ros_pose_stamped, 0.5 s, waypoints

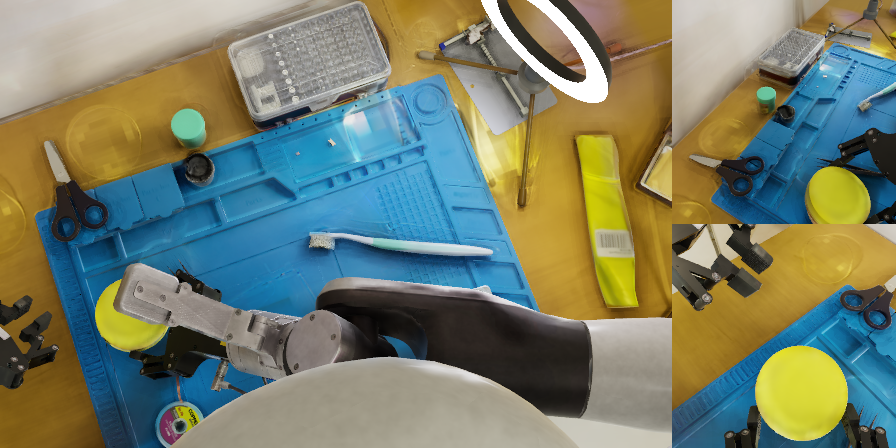R 332 94 45, 48 59 -66, 78 -63 0, 66. L 369 201 101, 38 -66 -64, -86 -50 1, 17. Camera 110 -8 1107, 23 -9 -97, -36 -93 0
right_pose: {position: {x: 0.3323, y: 0.0943, z: 0.0454}, orientation: {x: -0.822, y: -0.391, z: -0.374, w: 0.179}}
right_gripper: {position: 0.0659}
left_pose: {position: {x: 0.3686, y: 0.2007, z: 0.1011}, orientation: {x: 0.786, y: -0.451, z: 0.365, w: 0.214}}
left_gripper: {position: 0.0173}

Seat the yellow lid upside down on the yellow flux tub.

right_pose: {position: {x: 0.3361, y: 0.0954, z: 0.0381}, orientation: {x: -0.842, y: -0.399, z: -0.328, w: 0.154}}
right_gripper: {position: 0.0588}
left_pose: {position: {x: 0.3686, y: 0.2007, z: 0.1011}, orientation: {x: 0.787, y: -0.450, z: 0.364, w: 0.213}}
left_gripper: {position: 0.0179}
